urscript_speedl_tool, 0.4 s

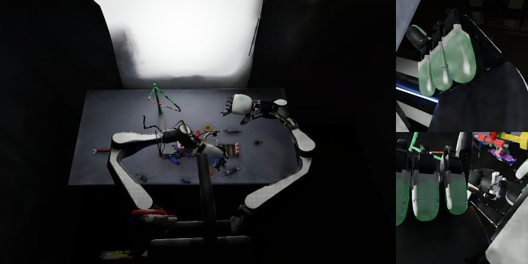R 197 1032 616, -38 87 -33, 91 28 -30, 84, tips 25 124 70, 31 15 81, 15 70 -3, 30 67 -19, 44 66 -31. L 133 1099 421, 49 85 20, 66 -21 -72, 38, tips 7 -107 87, 6 -44 90, 16 -80 19, 36 -79 13, 54 -79 7. Camera 1203, 2 89 46, 100 -2 0

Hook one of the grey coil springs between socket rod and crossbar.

speedl(in_tool([0.001, 0.002, -0.002, 0.01, 0.00, 0.01]), a=5) # right
rq_move(20) # right
set_thumb([0.000, 0.000, 0.000]) # right
set_index([0.000, 0.000, 0.000]) # right
set_middle([0.000, 0.000, 0.000]) # right
set_ring([0.000, 0.000, 0.000]) # right
set_little([0.000, 0.000, 0.000]) # right
speedl(in_tool([-0.036, 0.078, 0.137, 0.10, -0.02, 0.71]), a=5) # left
rq_move(141) # left
set_thumb([0.000, -0.002, 0.000]) # left
set_index([0.000, 0.000, 0.000]) # left
set_middle([0.000, 0.000, 0.000]) # left
set_ring([0.000, 0.000, 0.000]) # left
set_little([0.000, 0.000, 0.000]) # left
